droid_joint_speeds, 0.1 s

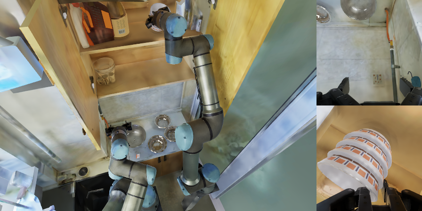R joints 93 -75 27 -120 -90 -27, 653 -40 1122, 97 6 -23, -16 88 -46, 23. L joints 56 -146 134 -131 -63 -19, 377 267 638, 84 0 -54, 0 100 0, 88. Camera -224 203 1470, 62 -19 -76, -30 -95 0

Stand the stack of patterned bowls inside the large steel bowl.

[0.00, 0.06, -0.23, 0.10, 0.02, 0.56, 1.00, 0.00, 0.00, 0.00, 0.00, 0.00, 0.00, 0.00]
